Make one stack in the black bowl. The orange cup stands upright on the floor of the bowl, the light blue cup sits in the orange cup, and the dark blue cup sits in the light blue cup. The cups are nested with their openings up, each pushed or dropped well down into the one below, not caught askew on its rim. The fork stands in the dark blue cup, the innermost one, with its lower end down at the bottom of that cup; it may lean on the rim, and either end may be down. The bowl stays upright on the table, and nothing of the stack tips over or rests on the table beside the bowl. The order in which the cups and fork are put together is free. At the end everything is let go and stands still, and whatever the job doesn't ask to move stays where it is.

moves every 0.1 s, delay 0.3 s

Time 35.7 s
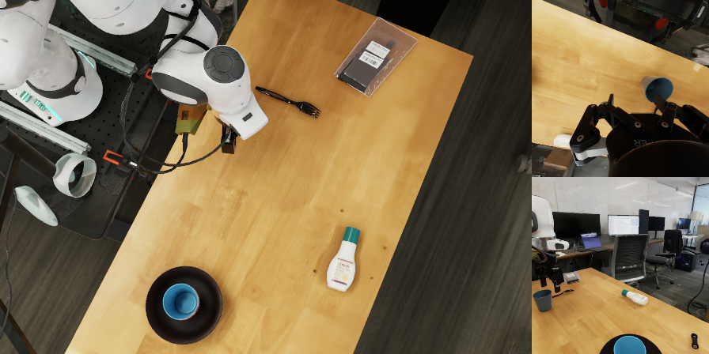C576 R480825362500600501510499600088e413668377

R502503526
R502506523
R501507519
R501507516
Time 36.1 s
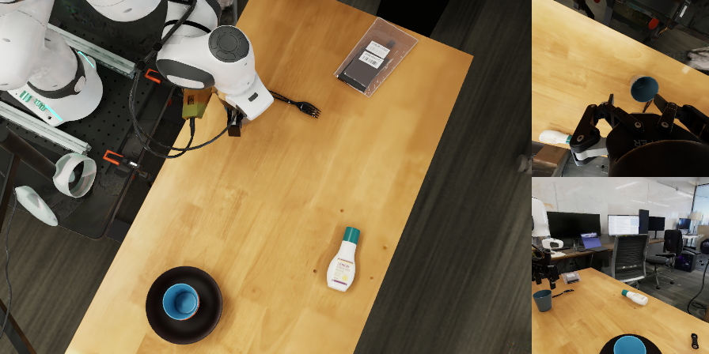C576 R482825371500600501504499600088e413668380

R501507513
R502507510
R502508508
R502509507
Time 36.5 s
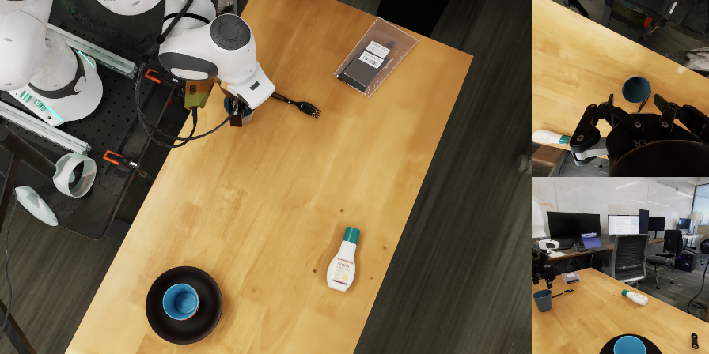C576 R482826377500600501503499600088e415669381

R503510507
R503508506
R502505505
R502503503
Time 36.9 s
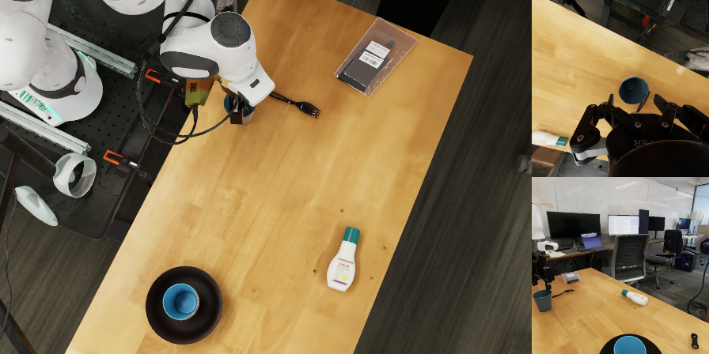C576 R483828379501600501504499600088e417670381

R502501502
R502500502
R501500502
R501500502
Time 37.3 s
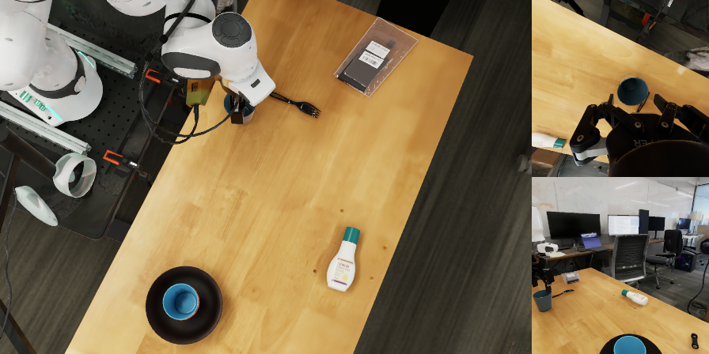C576 R483830379500600501504499600088e419671381

hold
hold
R499500498
R499500498
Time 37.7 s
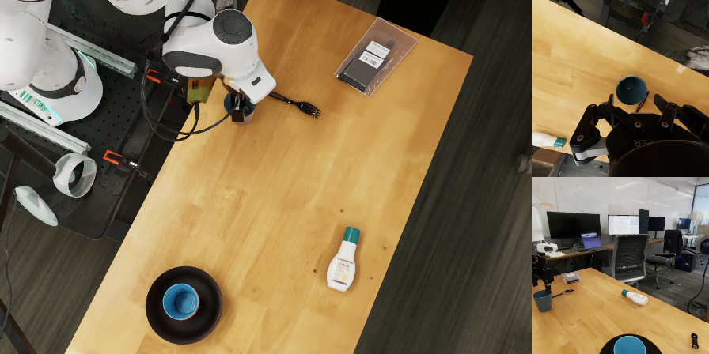C576 R483830380501600500504500600088e419671382

hold
hold
hold
hold
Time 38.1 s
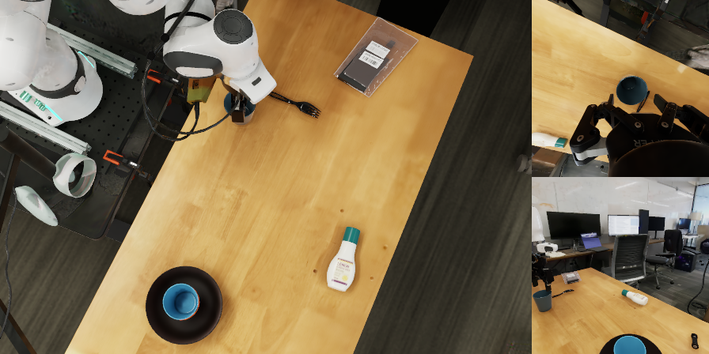C576 R483830380500600500505500600088e419671382

R499507500
R499515500
R500521500
R502524500
R503523500
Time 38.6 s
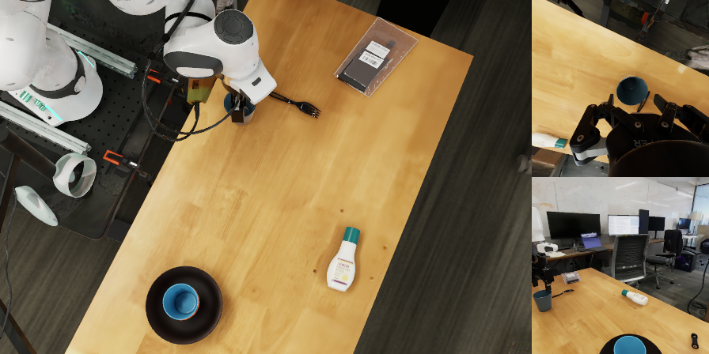C576 R483830380500600500505500600088e420671382

R504521500
R504517500
R504514500
R504510500
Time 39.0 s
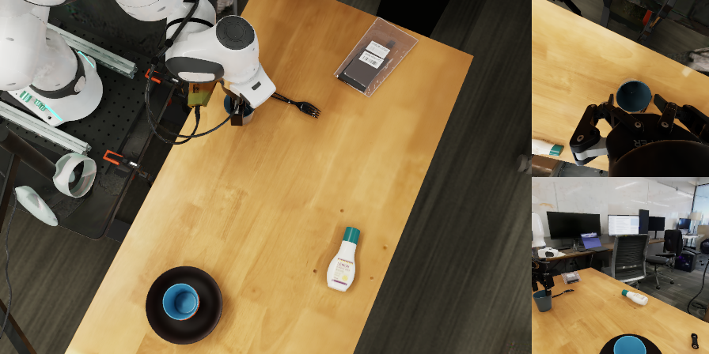C576 R482836380498600500505500600088e425674382

R504508500
R504505500500500498460
R504503500500500498460
R503502500501500498460
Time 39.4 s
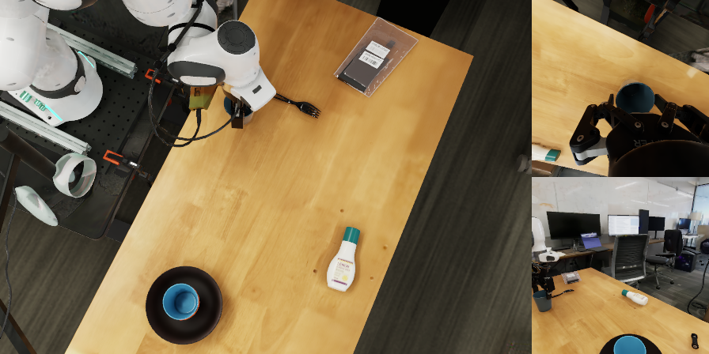C576 R482840380498600500505500600088e429676381

R503501500501500498460
R502501500501500498460
R502502500501500498460
hold
